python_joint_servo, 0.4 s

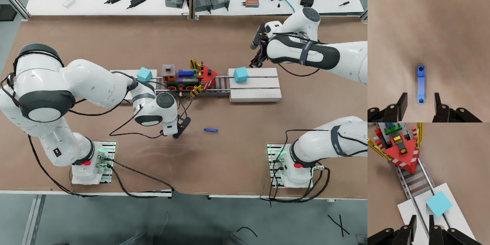R joints 22 -21 2 -150 20 141 -56, 408 -300 263, 12 28 -95, 91 -41 0, 22. L joints -55 9 -16 -149 8 157 46, 134 107 60, 0 1 -100, -82 58 0, 44. Camera -248 14 1157, 36 2 -93, 1 -100 -2
right.servo_j([0.389, -0.365, 0.042, -2.612, 0.351, 2.469, -0.970])
right.gripper.move(0.022)
left.servo_j([-0.959, 0.165, -0.271, -2.596, 0.142, 2.742, 0.799])
left.gripper.move(0.044)

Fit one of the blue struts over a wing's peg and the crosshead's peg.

left.servo_j([-0.990, 0.246, -0.228, -2.585, 0.221, 2.820, 0.732])
